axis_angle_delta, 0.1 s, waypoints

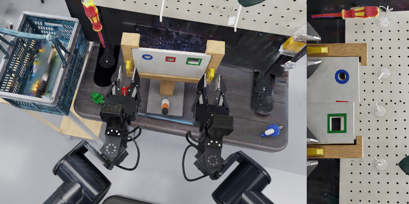R 525 -45 256, 99 10 1, 10 -99 0, 29. L 503 172 254, 100 10 -1, 10 -100 0, 32. Camera 231 46 857, 32 7 -94, 21 -98 0

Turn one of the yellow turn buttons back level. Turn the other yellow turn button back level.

right position: 0.8 0.1 0.1; rotation: -0.08 0.98 0.19 0.7; gripper: 3.0
left position: 0.8 0.0 0.1; rotation: 0.83 -0.53 -0.13 0.3; gripper: 3.2
